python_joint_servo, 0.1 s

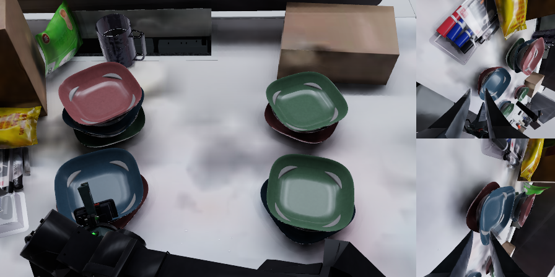R joints 65 132 105 -30 34 -51, 316 167 78, 69 19 -70, 67 21 71, 31. L joints 11 81 59 -42 19 -55, 333 319 131, 46 -23 -85, 76 -39 52, 26. Camera 7 0 708, 60 0 -80, -3 -100 -2
right.servo_j([1.136, 2.307, 1.840, -0.525, 0.591, -0.891])
right.gripper.move(0.031)
left.servo_j([0.191, 1.414, 1.035, -0.738, 0.326, -0.951])
left.gripper.move(0.026)

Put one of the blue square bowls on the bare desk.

right.servo_j([1.117, 2.341, 1.852, -0.490, 0.569, -0.908])
right.gripper.move(0.012)
left.gripper.move(0.024)
